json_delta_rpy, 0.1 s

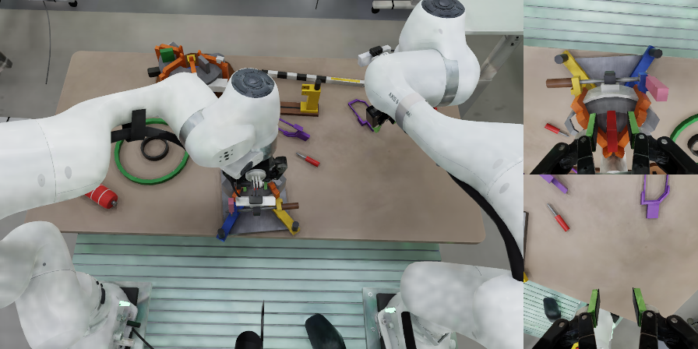R 394 -289 208, -1 0 -100, 51 -86 0, 40. L 246 12 165, -6 -1 -100, -13 99 0, 41. Camera -150 0 1036, 44 0 -90, 2 -100 1

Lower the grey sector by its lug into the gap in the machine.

{"left": {"grip": 0.02}}
